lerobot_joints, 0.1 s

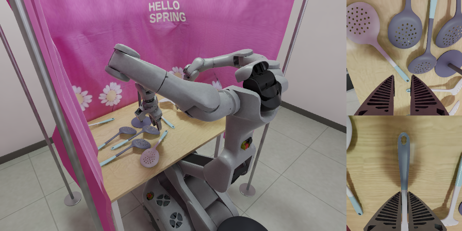R joints 0 -48 -99 -90 -43 38 54, 617 -194 50, 35 0 -94, -3 100 -1, 15. L joints -49 42 148 -123 112 -30 22, 456 115 117, 14 -27 -95, 99 0 15, 43. Camera -391 696 897, 63 -53 -57, -64 -77 0
{"right_j1.pos": 0.0, "right_j2.pos": -48.0, "right_j3.pos": -98.9, "right_j4.pos": -89.9, "right_j5.pos": -43.4, "right_j6.pos": 37.6, "right_j7.pos": 54.0, "right_grip.pos": 12, "left_j1.pos": -48.6, "left_j2.pos": 42.3, "left_j3.pos": 148.1, "left_j4.pos": -122.7, "left_j5.pos": 111.7, "left_j6.pos": -29.6, "left_j7.pos": 21.6, "left_grip.pos": 36}

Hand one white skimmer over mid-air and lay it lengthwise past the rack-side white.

{"right_j1.pos": -1.0, "right_j2.pos": -47.7, "right_j3.pos": -99.1, "right_j4.pos": -88.7, "right_j5.pos": -44.4, "right_j6.pos": 37.0, "right_j7.pos": 53.0, "right_grip.pos": 0, "left_j1.pos": -48.5, "left_j2.pos": 42.8, "left_j3.pos": 148.3, "left_j4.pos": -123.1, "left_j5.pos": 110.5, "left_j6.pos": -30.5, "left_j7.pos": 20.7, "left_grip.pos": 37}
